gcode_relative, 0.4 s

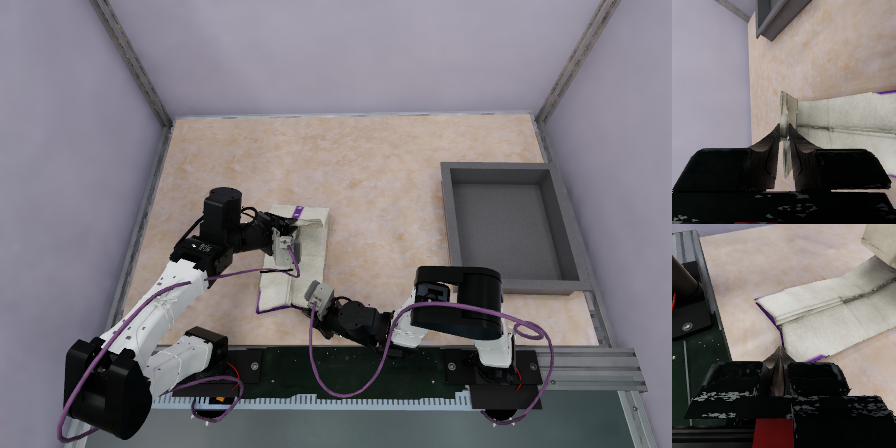R 121 109 18, 42 86 -29, 90 -44 0, 0. L 270 127 171, 39 -81 -44, -70 5 -72, 12. Camera -173 7 947, 50 3 -87, 1 -100 -3

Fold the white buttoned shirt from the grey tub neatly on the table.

T2 G91 G1 X-70.8 Y3.1 Z-61.2 A0.3 B0.9 C-0.5 S0.0
